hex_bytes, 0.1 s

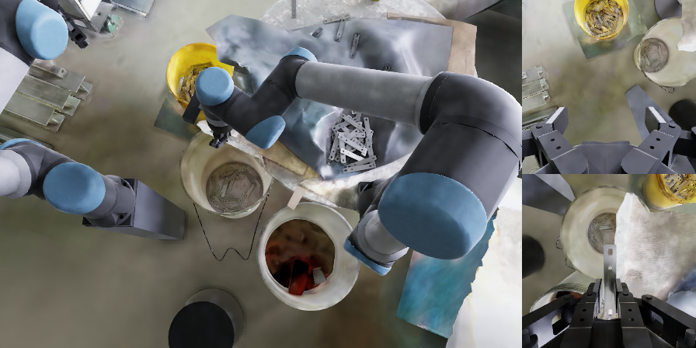R -86 923 335, 0 100 0, 38 0 92, 14. L -424 703 499, 0 100 5, 75 3 -66, 85. Camera 1033, 1 97 23, 100 -1 0

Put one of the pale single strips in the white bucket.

7FC7FC7FD800800800FF4800800800800800800003
